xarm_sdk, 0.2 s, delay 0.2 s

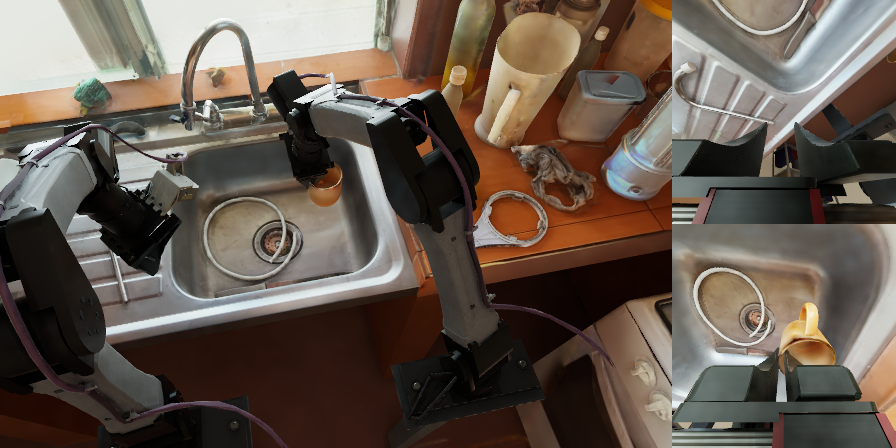R 433 -42 174, 35 7 -94, 11 -99 -3, 7. L 277 256 238, 5 -21 -98, -79 -61 9, 42. Camera -116 13 907, 51 -11 -85, -20 -98 0
right.set_servo_cartesian([433.5, -42.1, 174.5, -177.9, -20.6, 5.7])
right.set_gripper_position(65)
left.set_servo_cartesian([276.8, 256.4, 237.9, 174.8, -11.2, -51.5])
left.set_gripper_position(415)

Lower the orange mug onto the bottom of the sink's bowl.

right.set_servo_cartesian([421.4, -37.6, 99.3, -180.4, -18.4, 4.7])
right.set_gripper_position(0)
left.set_servo_cartesian([285.3, 276.6, 283.4, 179.1, -14.4, -46.6])
